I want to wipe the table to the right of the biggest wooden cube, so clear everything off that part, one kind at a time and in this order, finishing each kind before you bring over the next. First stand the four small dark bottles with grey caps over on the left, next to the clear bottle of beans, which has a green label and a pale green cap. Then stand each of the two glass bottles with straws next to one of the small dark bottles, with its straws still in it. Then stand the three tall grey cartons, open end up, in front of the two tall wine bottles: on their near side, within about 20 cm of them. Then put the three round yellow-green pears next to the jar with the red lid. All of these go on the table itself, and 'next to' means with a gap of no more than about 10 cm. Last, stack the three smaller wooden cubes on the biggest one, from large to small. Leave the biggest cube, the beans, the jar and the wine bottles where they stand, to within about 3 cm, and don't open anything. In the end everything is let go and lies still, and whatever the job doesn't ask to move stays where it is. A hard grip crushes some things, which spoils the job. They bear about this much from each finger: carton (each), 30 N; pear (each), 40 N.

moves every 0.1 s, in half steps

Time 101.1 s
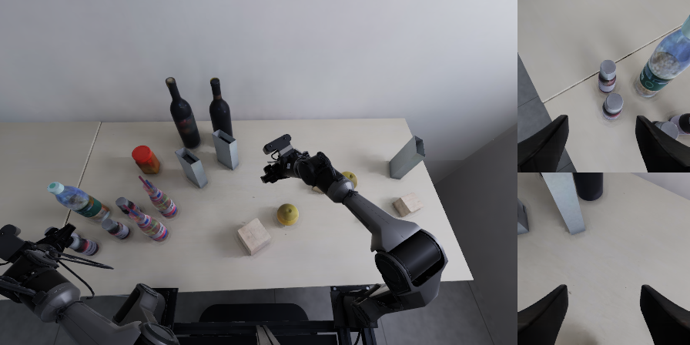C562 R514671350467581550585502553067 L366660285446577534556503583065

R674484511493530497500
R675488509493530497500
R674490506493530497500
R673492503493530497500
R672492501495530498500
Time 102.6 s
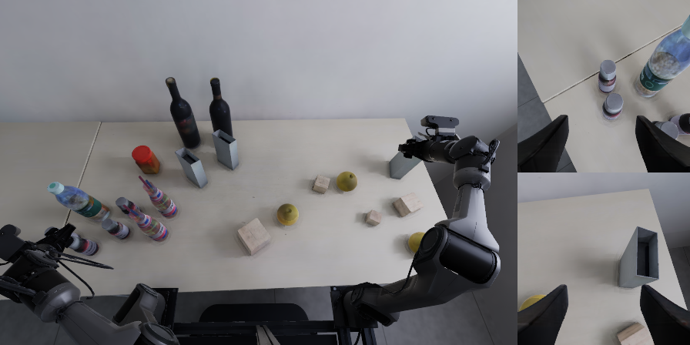C562 R624658356508580560599501485067 L366660285446577534556503583065

R615524515504518502500
R581540520501512503500
R541536516
R519524512
R507510509
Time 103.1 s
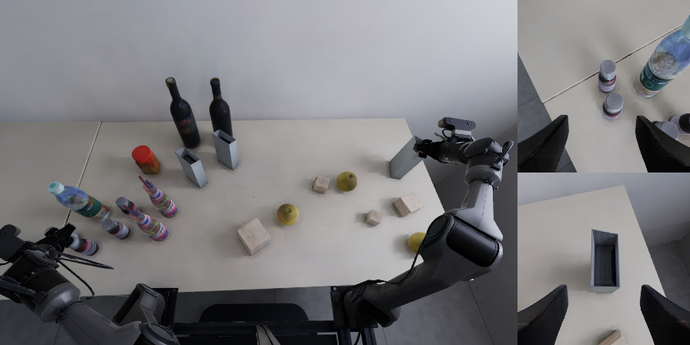C562 R636662358511580559597502478067 L366660285446577534556503583065

R505504509
R506504507
R506506507
R504504506
R503504503
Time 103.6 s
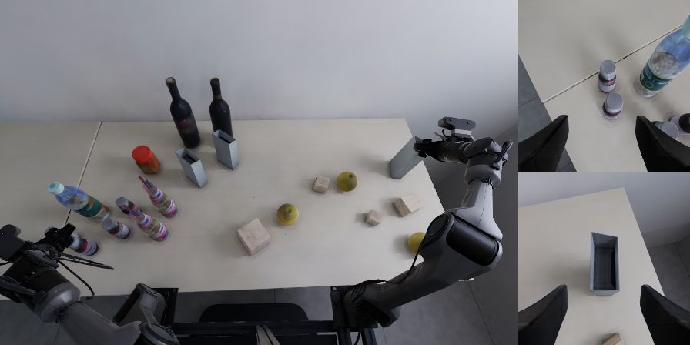C562 R637663359512580560598502478067 L366660285446577534556503583065

hold
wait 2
R505518509
R507536518
R509558530
R509572539500498500500
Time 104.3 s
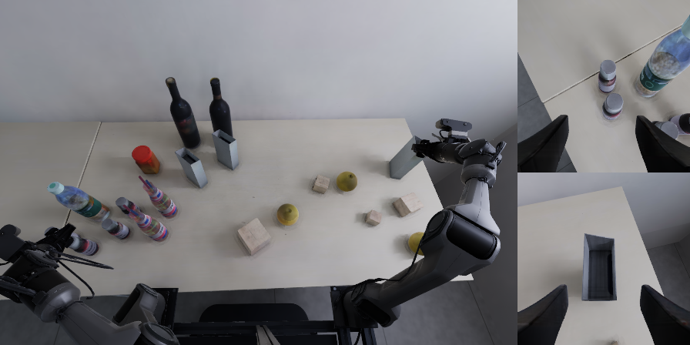C562 R639668362512579560597502477067 L366660285446577534556503583065

R506576542
R502574540
R498556534
R497538527
R496516518
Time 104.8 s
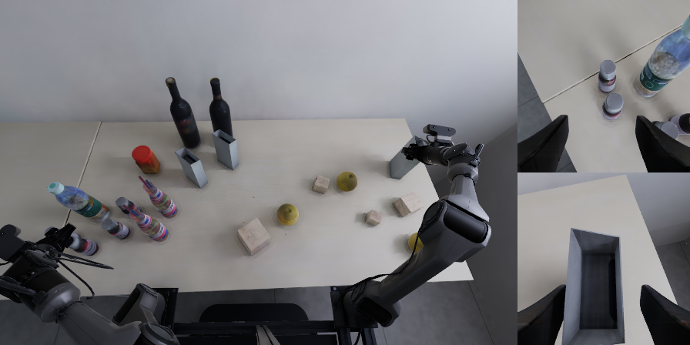C562 R641682368511580559597503478067 L366660285446577534556503583065

R495502511
R495498507
R494496504
R494498504
R494498504
R495498502
